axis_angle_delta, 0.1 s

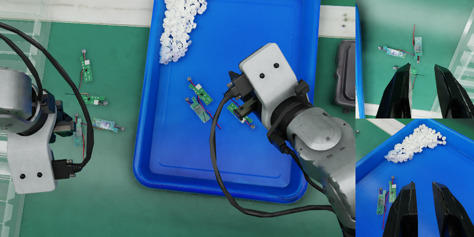R 316 80 87, 44 70 -57, 84 -54 -2, 17. L 153 285 87, -4 -3 -100, -44 90 0, 25. Camera 143 50 711, 13 14 -98, 36 -93 -8

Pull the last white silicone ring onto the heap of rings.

done
